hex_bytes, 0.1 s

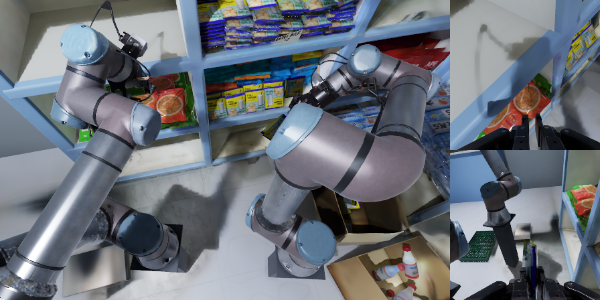R 210 756 531, -73 61 -31, -30 13 95, 17. L -240 616 566, 10 88 47, 82 20 -54, 12. Camera 1346, 0 87 49, 100 0 0

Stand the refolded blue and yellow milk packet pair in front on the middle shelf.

800800800800800800FFF7F67F57F980A7F67F4DEB
